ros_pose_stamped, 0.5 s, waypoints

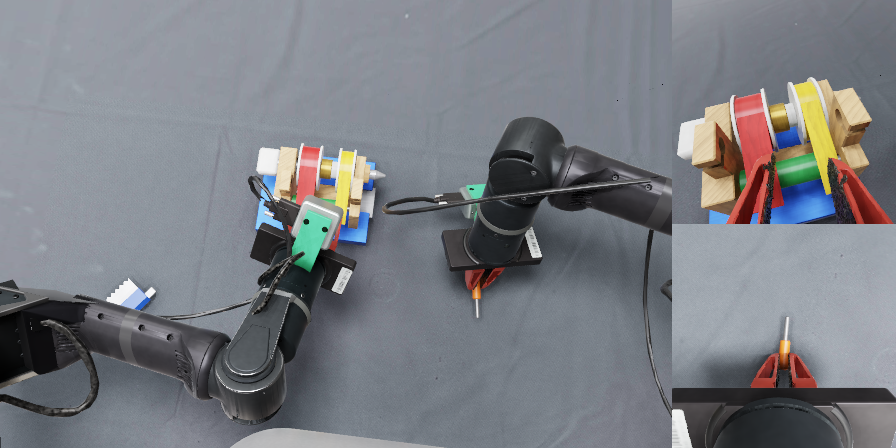R 353 -121 15, -38 1 -93, -19 98 9, 9. L 403 76 103, 83 -20 -53, -29 -95 -10, 29. Camera 206 41 921, 22 2 -97, 9 -100 0
right_pose: {position: {x: 0.3533, y: -0.1212, z: 0.0147}, orientation: {x: 0.100, y: -0.976, z: -0.026, w: 0.191}}
right_gripper: {position: 0.0095}
left_pose: {position: {x: 0.4026, y: 0.0764, z: 0.1033}, orientation: {x: 0.860, y: -0.152, z: 0.486, w: 0.030}}
left_gripper: {position: 0.0286}

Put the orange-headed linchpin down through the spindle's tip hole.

right_pose: {position: {x: 0.3549, y: -0.1235, z: 0.0445}, orientation: {x: 0.099, y: -0.976, z: -0.025, w: 0.191}}
right_gripper: {position: 0.0000}
left_pose: {position: {x: 0.4025, y: 0.0764, z: 0.1031}, orientation: {x: 0.860, y: -0.152, z: 0.486, w: 0.030}}
left_gripper: {position: 0.0287}
